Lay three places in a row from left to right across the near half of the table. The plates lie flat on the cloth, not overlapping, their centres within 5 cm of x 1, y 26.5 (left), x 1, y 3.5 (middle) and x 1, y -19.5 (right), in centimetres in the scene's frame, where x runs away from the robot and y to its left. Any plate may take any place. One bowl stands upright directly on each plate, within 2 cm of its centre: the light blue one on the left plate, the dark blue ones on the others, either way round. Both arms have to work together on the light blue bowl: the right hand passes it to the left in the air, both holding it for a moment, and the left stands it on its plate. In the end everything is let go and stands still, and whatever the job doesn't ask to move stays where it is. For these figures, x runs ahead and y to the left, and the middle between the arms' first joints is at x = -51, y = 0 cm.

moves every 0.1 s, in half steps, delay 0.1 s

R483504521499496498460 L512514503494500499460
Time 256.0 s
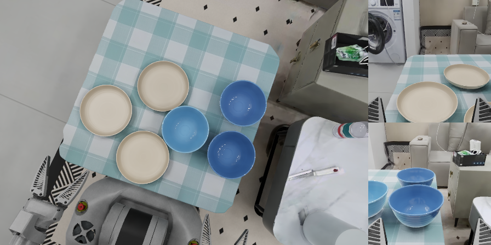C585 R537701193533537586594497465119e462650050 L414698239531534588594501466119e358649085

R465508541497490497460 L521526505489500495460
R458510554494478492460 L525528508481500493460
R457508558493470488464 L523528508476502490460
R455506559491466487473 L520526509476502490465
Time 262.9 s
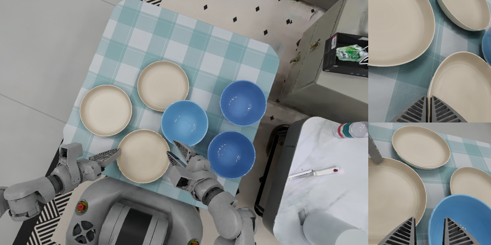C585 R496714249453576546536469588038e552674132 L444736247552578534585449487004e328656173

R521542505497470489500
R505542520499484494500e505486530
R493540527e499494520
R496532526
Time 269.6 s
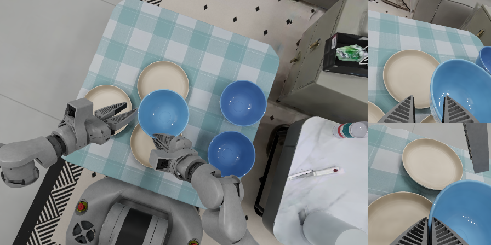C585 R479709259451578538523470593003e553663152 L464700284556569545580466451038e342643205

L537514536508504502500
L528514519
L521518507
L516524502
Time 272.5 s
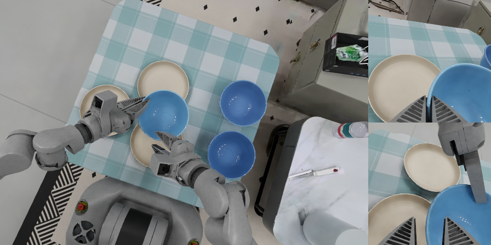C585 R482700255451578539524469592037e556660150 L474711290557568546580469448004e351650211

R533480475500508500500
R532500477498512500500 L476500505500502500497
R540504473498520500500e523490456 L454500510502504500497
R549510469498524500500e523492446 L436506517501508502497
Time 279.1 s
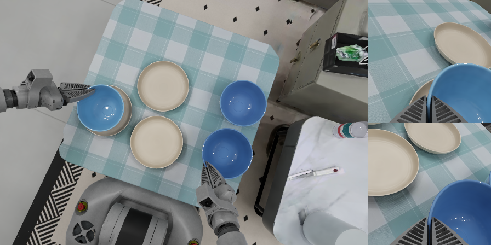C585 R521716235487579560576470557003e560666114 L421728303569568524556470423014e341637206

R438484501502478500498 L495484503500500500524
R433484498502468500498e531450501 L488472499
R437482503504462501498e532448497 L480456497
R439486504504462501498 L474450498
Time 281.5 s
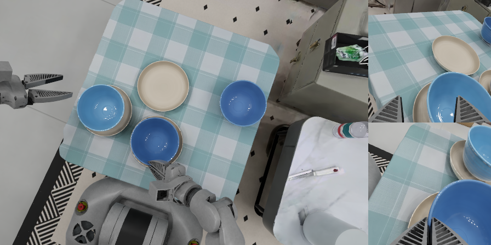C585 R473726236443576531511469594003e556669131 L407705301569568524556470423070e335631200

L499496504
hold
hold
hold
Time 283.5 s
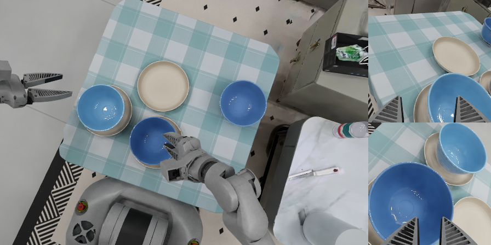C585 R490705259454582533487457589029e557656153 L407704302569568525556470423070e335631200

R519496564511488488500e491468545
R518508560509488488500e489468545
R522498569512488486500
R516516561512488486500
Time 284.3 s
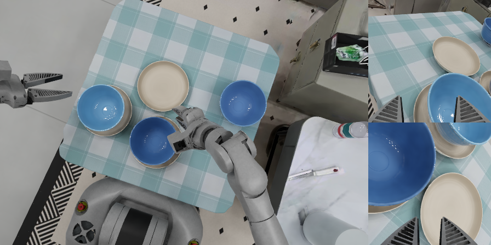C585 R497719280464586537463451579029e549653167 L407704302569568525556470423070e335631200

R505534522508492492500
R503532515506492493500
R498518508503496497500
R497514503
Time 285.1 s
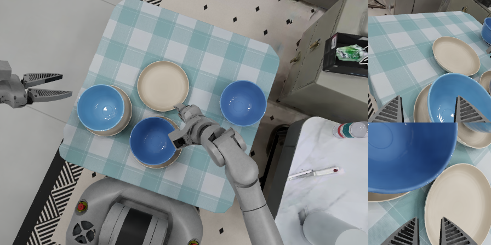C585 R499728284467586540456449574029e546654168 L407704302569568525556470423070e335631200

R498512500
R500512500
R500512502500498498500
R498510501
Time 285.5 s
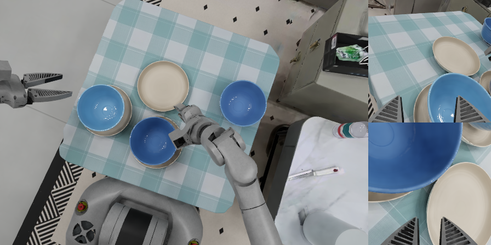C585 R499731284467586540456449574029e546655169 L407704302569568525556470423070e335631200

R496504501
hold
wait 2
R494516507
R488534516
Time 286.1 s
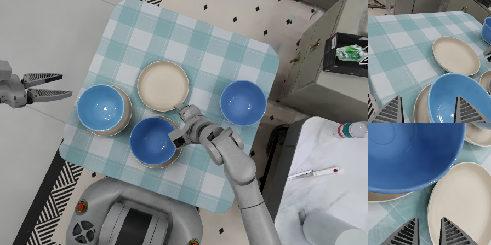C585 R498732285467586540455449573029e544656170 L407704302569568525556470423070e335631200

R486536515
R485530513
R489522510
R490516508
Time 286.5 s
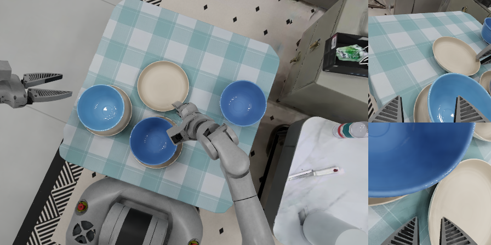C585 R497738288467586540455449573029e540657172 L407704302569568525556470423070e335631200

R495508505500500500471
R496502501500500500471
R498500500500500500492
R500500500
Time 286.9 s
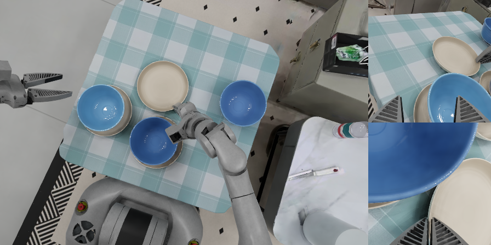C585 R496740288467586540455449573003e538657173 L407704302569568525556470423070e335631200

R500484500
R500468500
R508442500
R512422501
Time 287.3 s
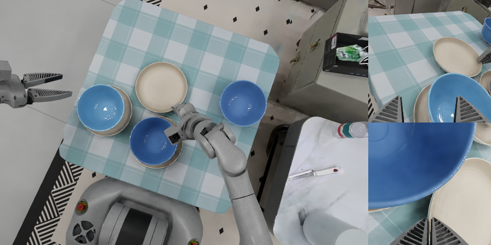C585 R495735287467586539454450573003e541656172 L407704302569568525556470423070e335631200

R515412496
R519408490
R522406487
R524408485
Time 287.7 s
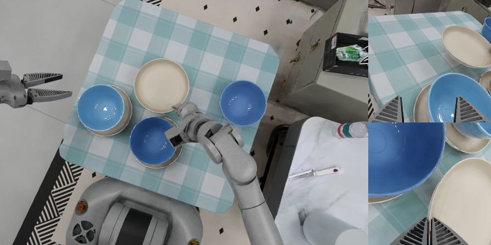C585 R497719284467586539454450573003e546651170 L407704302569568525556470423070e335631200

R518442492
R512476501
R505492503
R503492503
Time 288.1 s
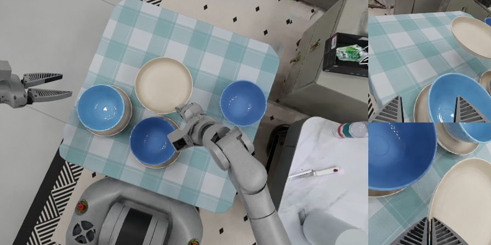C585 R499713283467586539454449573003e550649169 L407704302569568525556470423070e335631200

R503492503
R501492502
R501494502
R501496502
hold
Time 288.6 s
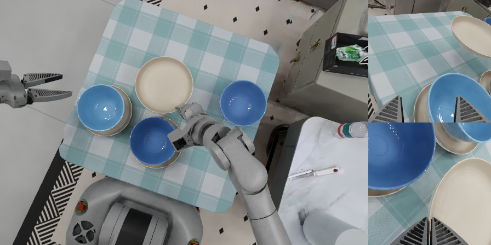C585 R499712283467586539455449573003e550648169 L407704302569568525556470423070e335631200

hold
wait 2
R513500479
R525498457500504500498
R533504442500512500498
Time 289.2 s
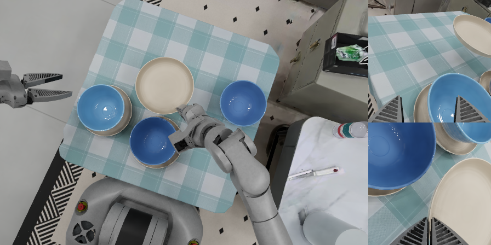C585 R500711281467586540455449573003e552648166 L407704302569568525556470423071e335631200

R532506436500518500498
R529504433500520500498
R527502432500522502498
R527502432500524502498
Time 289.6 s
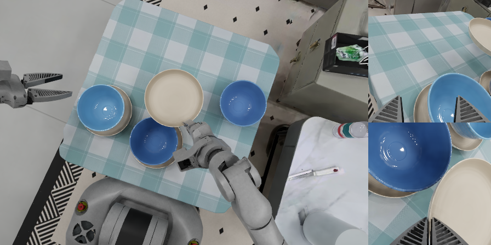C585 R506710267473585544466448579003e561649151 L407704302569568525556470423071e335631200

R529504433500524500498e533486430
R527504432500522500498e529482433
R529502433500522500498
R528504435500524500498
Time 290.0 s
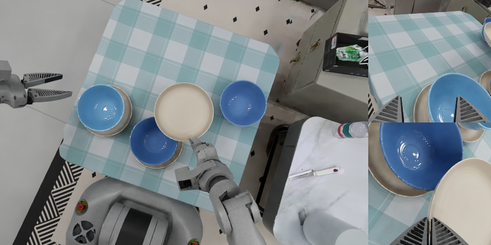C585 R511709254480585548480448583003e567647137 L407704302569568525556470423071e335631200

R526506434500524500498
R526508434500524500498
R526510434500526500498
R526514434500526500498
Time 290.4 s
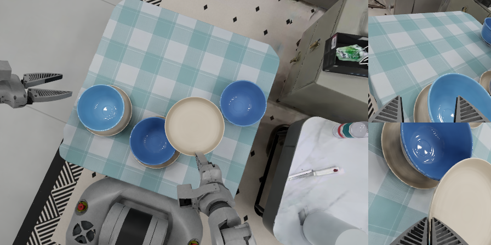C585 R516710241489585551495448585003e570644126 L407704302569568525556470423071e335631200

R526518434500524500498
R525524438500524500498
R525530440500526500498e495510460
R520540443500526500498e492522467
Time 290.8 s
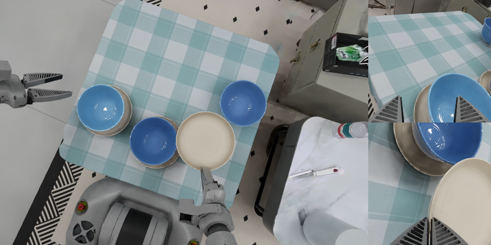C585 R522712230498584554510447584003e570644117 L407704302569568525556470423071e335631200

R514562435498524501498
R510560451498522500498
R506566458498522500498
R495538478500512502498
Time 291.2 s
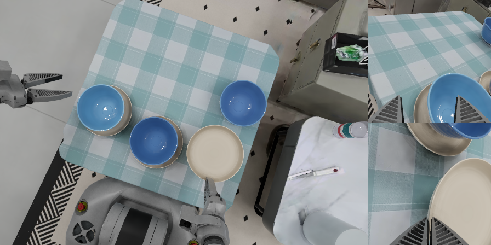C585 R525724221508585553524447581003e568648113 L407704302569568525556470423071e335631200

R494536484500504502498
R500540490502504500498
R501544486e484532480
R499530487e487528485
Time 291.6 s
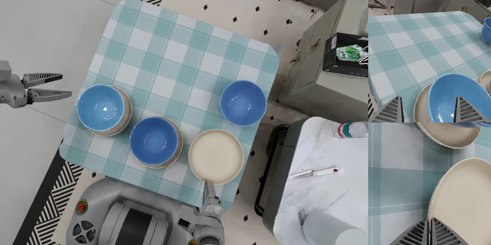C585 R526730220510584554527445579003e566653111 L407704302569568525556470423071e335631200

R490538483
R492530492
R494520501
R494518499
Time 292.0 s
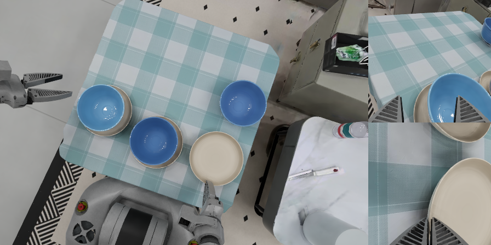C585 R526735217510585552528447580003e565656109 L407704302569568525556470423071e335631200

R494516501
R494514499e489518493
R494514499e490520491
R490522491
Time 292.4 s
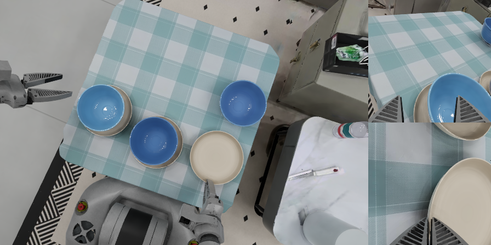C585 R526738217510584553528447580003e564658108 L407704302569568525556470423071e335631200

R493516496
R496506501
R495502503
R495500503
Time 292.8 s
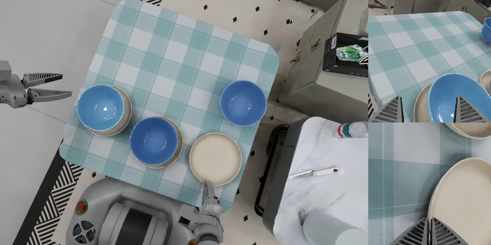C585 R526740216509585552528448580003e563659107 L407704302569568525556470423071e335631200

R495500503
R495500503
R495500503
hold
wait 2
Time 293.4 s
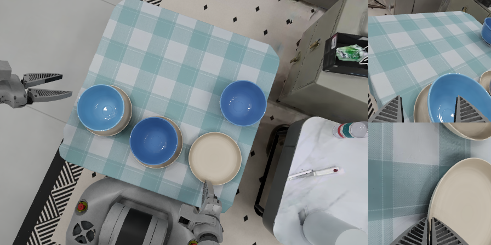C585 R525740217509585553528447580003e563659107 L407704302569568525556470423071e335631200

hold
R500500498498502500525
R500498498500502500525
R499470487500502500517
R496446474
R506432499497502503500
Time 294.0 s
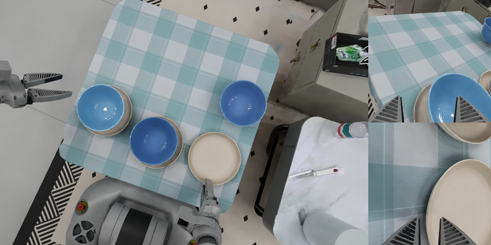C585 R524736216509585553528447580026e563658107 L407704302569568525556470423071e335631200

R519430531498504510500e508488518
R524444553499504512512e501506521
R512488536492504515512
R513488548495504513507
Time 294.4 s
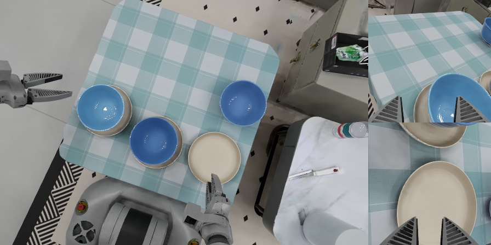C585 R528724223504586551534451580037e565656111 L407704302569568525556470423071e335631200

R517476564497504512500
R520476569499506514500
R518480568499504514500e489524547
R519482566499504514500e488522549
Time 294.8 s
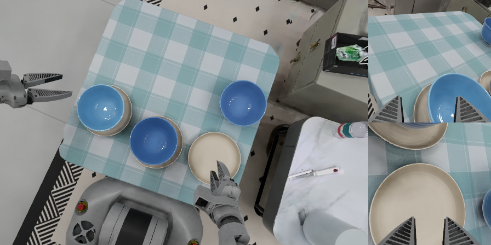C585 R533720236498587549541456580038e564659119 L407704302569568525556470423071e335631200

R517484566499504514500
R517484568499504514500
R515486565497504514500
R515486565497504514500
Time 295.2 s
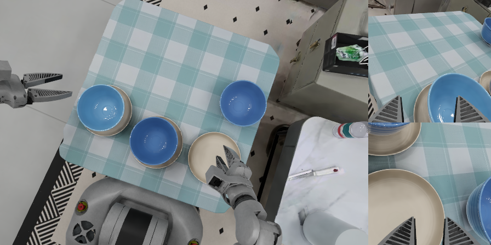C585 R538718249492588548548462579038e562661129 L407704302569568525556470423071e335631200

R515484567499504514500
R505490540500502508500
R504492536499500506500e501484531
R506498536496500507500e501482537
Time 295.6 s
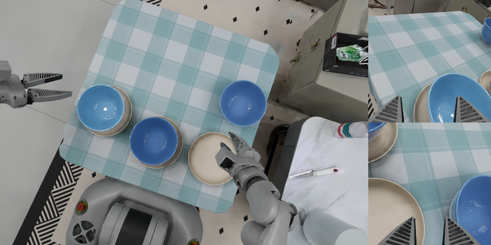C585 R539718257486588546552467579038e560661138 L407704302569568525556470423071e335631200

R517480547501504506500
R504488528
R498496518
R500500518499498504500
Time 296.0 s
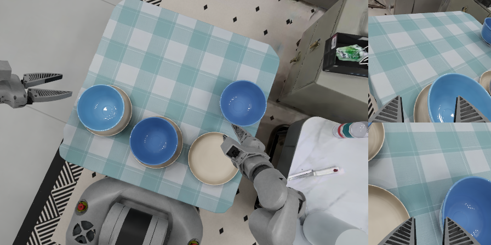C585 R543716264485587547555468577038e560659143 L407704302569568525556470423071e335631200

R502498519e502484517
R499498514e505482514
R508490516
R507494514
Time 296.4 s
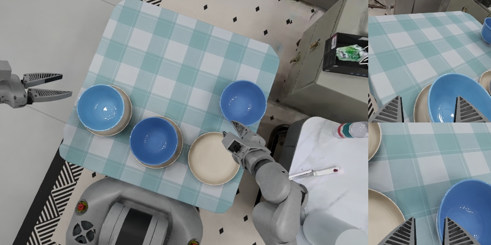C585 R544715268483587547555469578038e559658146 L407704302569568525556470423071e335631200

R499498512500500502500
R500498510
R498498510
R497500503e504486507
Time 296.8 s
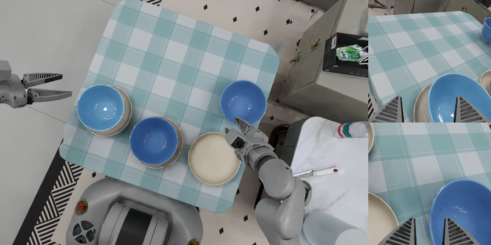C585 R545715270483586547555469577038e559657147 L407704302569568525556470423071e335631200

R496500501e507486504
R503492503
hold
hold
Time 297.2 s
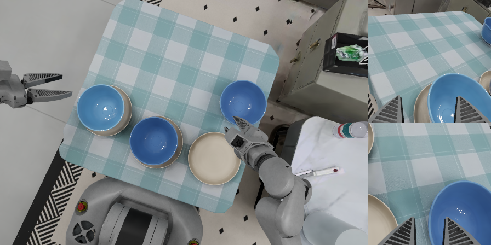C585 R544715270482587547555469578038e560656148 L407704302569568525556470423071e335631200

hold
R499522506
R499542514
R497550520
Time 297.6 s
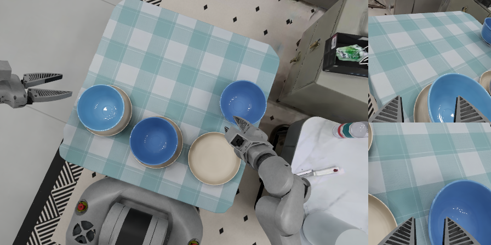C585 R544719272483587547555469578038e559657149 L407704302569568525556470423071e335631200

R497550520
R496540516
R495532511
R497518505500500500462
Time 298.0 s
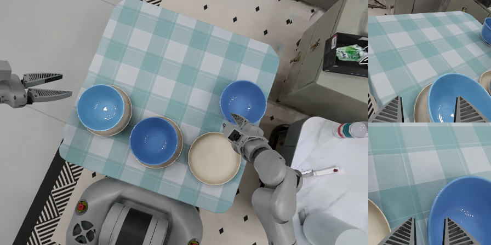C585 R544726275482587547555469578038e556659151 L407704302569568525556470423071e335631200

R498510501500500500462
R500504502500500500483
hold
R499488498
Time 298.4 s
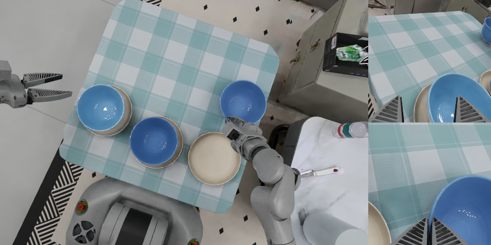C585 R544727275482587547555469578003e556660151 L407704302569568525556470423071e335631200

R499474496
R497454489
R494440482
R489434470
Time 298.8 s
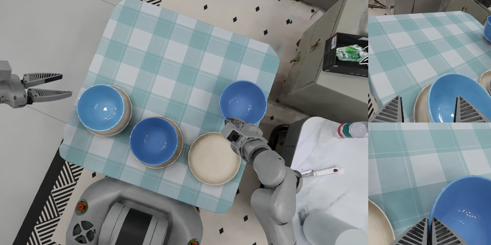C585 R543722273482587546555470578003e557658150 L407704302569568525556470423071e335631200

R485432461
R494458476
R502486492
R502496499
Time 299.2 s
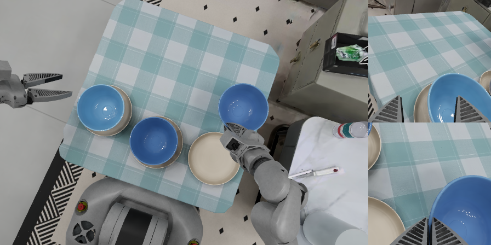C585 R540712268482587547555469578003e561655147 L407704302569568525556470423071e335631200

R500496500
hold
R500496500
hold
hold
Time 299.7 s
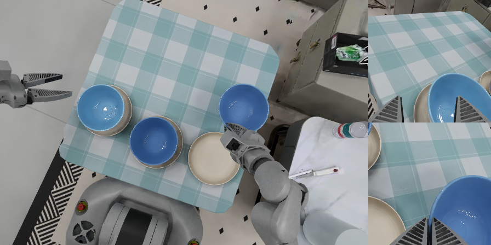C585 R540712268482587547555470578003e561655146 L407704302569568525556470423071e335631200

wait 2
R491500479
R479502458
R477512443
R476516439
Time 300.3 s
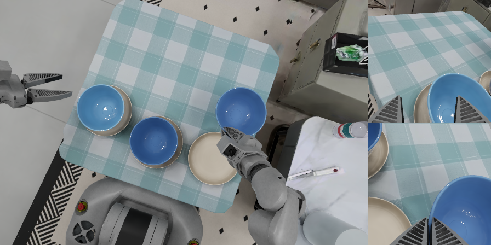C585 R536711262482586547555469578003e562655142 L407704302569568525556470423071e335631200

R476518437
R476520437
R477522435
R477524435500498500498
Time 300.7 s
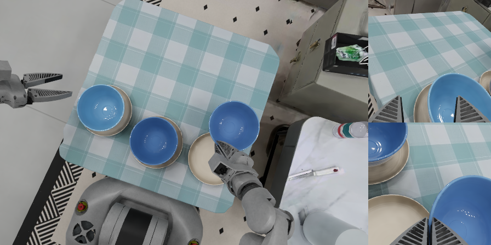C585 R531712250482586547555469577003e564656132 L407704302569568525556470423071e335631200

R477526435
R473530434
R472530436
R474532436
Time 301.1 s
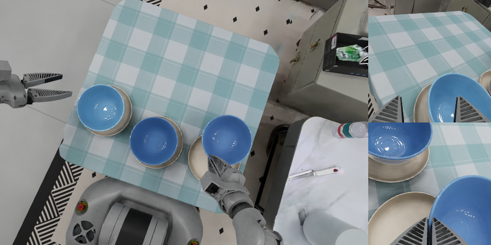C585 R526715240481586548554468578003e566655123 L407704302569568525556470423071e335631200

R488526458e494514466
R489528462e489518469
R479530460
R479530460
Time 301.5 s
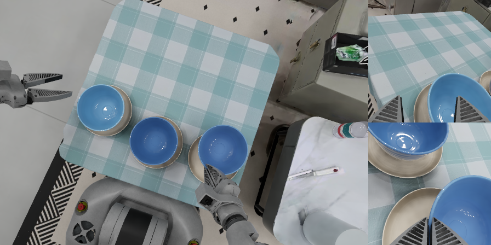C585 R522719231481586548554468578003e565657116 L407704302569568525556470423071e335631200

R492520473
R494522482
R497522487e488520481
R497518489e486522480
